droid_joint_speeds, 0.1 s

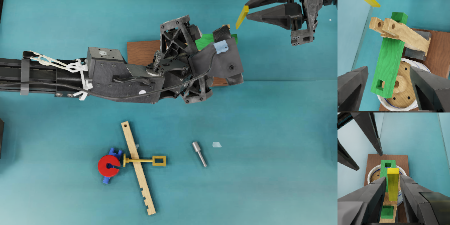R joints -61 -10 45 -92 -58 58, 211 -150 225, -5 94 -33, 100 7 5, 11. L joints 4 21 1 52 44 -37, 161 -61 168, 60 -45 -67, -80 -32 -51, 44. Camera -157 4 837, 27 0 -96, 0 -100 0

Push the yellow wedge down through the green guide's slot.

[0.02, 0.01, 0.03, 0.04, 0.02, -0.05, 1.00, -0.25, 0.12, 0.42, 1.61, 0.21, -1.49, 0.31]
